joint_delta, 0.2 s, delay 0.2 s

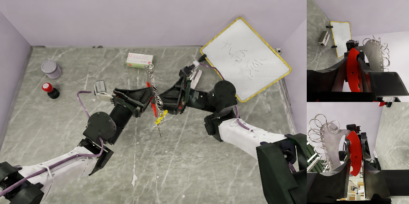R joints 17 119 61 62 -60 94, 389 -12 203, 23 97 4, 1 4 -100, 27. L joints -33 107 46 63 -4 -82, 421 8 206, 88 -48 5, -10 -8 99, 27. Camera 147 -9 746, 40 1 -92, 1 -100 -1

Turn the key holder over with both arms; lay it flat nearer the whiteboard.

R500500500502500500525 L500499500499500503473
